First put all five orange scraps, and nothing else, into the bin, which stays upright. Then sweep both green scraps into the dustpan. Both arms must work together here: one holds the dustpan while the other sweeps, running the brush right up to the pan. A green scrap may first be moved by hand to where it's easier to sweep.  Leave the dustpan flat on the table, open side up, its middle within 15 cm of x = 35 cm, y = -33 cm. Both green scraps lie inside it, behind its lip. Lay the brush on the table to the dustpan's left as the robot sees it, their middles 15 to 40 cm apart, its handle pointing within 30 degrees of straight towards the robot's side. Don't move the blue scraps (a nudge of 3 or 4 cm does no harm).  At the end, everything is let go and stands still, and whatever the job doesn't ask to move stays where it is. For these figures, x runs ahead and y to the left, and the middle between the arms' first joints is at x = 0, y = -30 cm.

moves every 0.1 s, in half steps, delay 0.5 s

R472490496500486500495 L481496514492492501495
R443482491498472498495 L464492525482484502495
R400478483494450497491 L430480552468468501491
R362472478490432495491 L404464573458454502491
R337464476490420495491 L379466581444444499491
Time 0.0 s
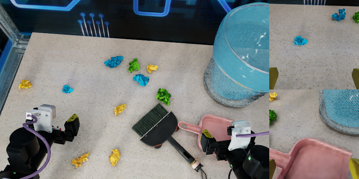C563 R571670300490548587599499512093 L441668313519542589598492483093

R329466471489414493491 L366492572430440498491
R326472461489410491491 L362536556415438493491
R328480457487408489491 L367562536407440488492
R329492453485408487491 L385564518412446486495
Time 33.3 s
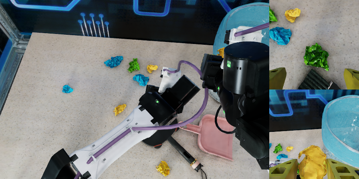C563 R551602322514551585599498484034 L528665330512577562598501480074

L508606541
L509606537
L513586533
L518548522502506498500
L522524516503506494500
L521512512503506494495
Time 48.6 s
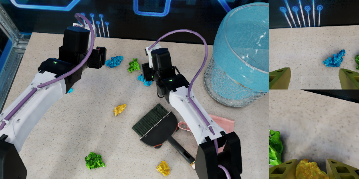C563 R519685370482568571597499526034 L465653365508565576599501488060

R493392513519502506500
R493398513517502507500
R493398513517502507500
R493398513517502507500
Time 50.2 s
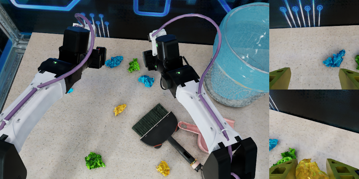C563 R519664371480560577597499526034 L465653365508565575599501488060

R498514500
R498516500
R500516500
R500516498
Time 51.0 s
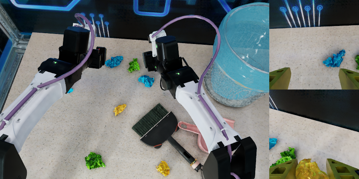C563 R519665371480560577597500526034 L465653365508565575599501488060

R567260480527516506500 L649520505504520498500
R576234479535518507500 L647510507506520497500
R582238477539520507500 L617502508506514497500
R586262472537520505500 L591500508504510498500
R599290467532522503500 L549494506
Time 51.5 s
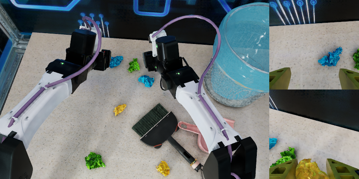C563 R520661370480560578597500525034 L474660366512567573598502483060

R611300464530522503500 L522488504
R637316458526524502500 L506484503
R656330452522526500500 L505480506
R674364444510528497500 L505478506
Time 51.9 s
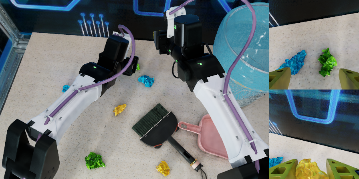C563 R529627370483544588598501518034 L496664366521566572596501471060

R679406438497526494500 L505478506
R677456438485524493500 L505482506
R673486439481520494500 L502490504
R654514442475514494500 L500498502
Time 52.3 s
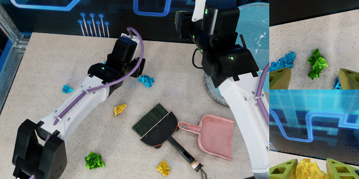C563 R546607369492533594600502508034 L499666365522567571595501470060

R636530444474510496500 L498504500
R586552454470502499500 L498506498
R545576466466498501500 L500504498
R510594477462494503500
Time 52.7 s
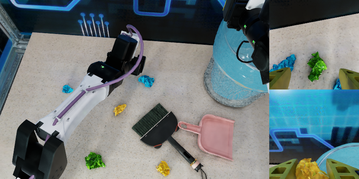C563 R578600364509535593599502490034 L499662367522565572596500471060

R491614489460492504500
R490628495458492504500
R492620495458492504500
R493568491472492502500
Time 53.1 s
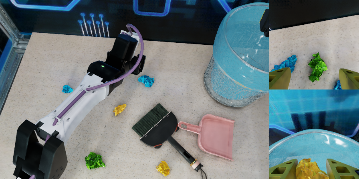C563 R600609360517546587598500480034 L499663367521565573596501471060

R493518487484494499500
R490490481492494499500
R493480485498494498500
R495488484496494498500
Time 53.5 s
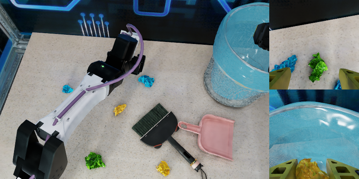C563 R599628360515562577598500482034 L499663367521565573596501471060

R495488484496494498500
R493488485496494498500
R495486488
R497480492
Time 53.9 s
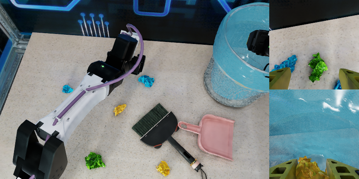C563 R599632361514566574598500482034 L499663367521565573596501471060

R500476496
R500476498
R500476498
R500484498
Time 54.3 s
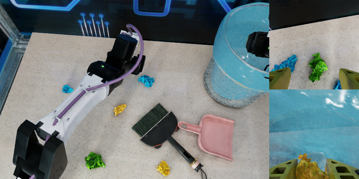C563 R598634359512568572599499485034 L499663367521566572596501471060

R500484498
R500486498
R500492500
hold
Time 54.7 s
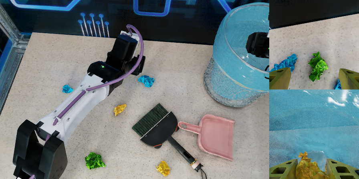C563 R598633359512568572599499485034 L499663366521566572596501471060

R500506502
R500508502
R500508502
R500508502
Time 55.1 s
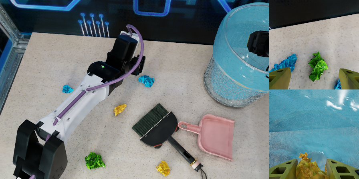C563 R598630358512567573599499485034 L499663366521566572596501471060

R502506502
R502504504
R500502504
R500502504
R500502504
R502502504500502500525
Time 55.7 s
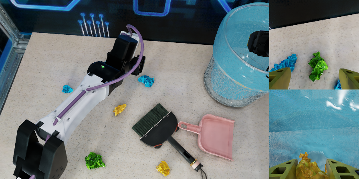C563 R598631358512567573599499485034 L499663366521566572596501471060

R500502504500500500525
R502502502500500500514
hold
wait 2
R499450494514500499500
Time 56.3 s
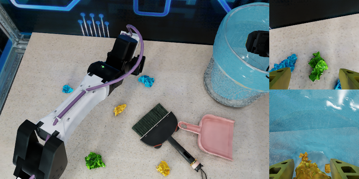C563 R598631358512567573599499485058 L499663366521566572596501471060

R497398486526500496500
R493332470542500494500
R492272457557500491500
R474264428560498493500
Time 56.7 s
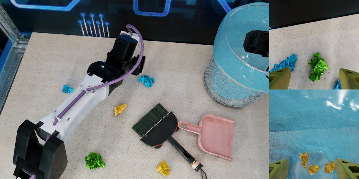C563 R598630358512567573599499485058 L499663367521566572596501471060

R454286406556496493500
R424372388532492497500
R402440386514488499500
R394496387498486500500
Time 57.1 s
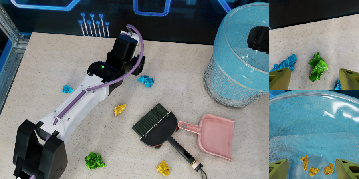C563 R598616356513557581599499485058 L499663367521566572596501471060

R400522386492488501500
R405540384486492501500
R409550382484494501500
R413574383478494502505
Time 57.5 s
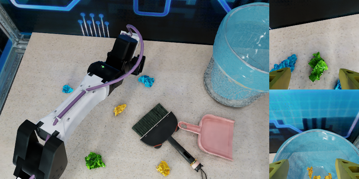C563 R587588338509538592600499491058 L499663367521566572596501471060

R422604384470496501505
R430634392462498497500
R435652397457498494500
R443666403455498492500
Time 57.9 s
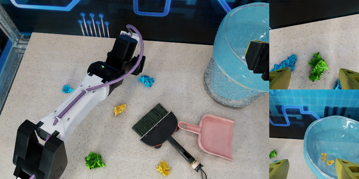C563 R566592318497543590600499504059 L499663367521566572596501471060

R451670404455498490500
R458668405457500490500
R458664405461500489500
R459658405463500489500
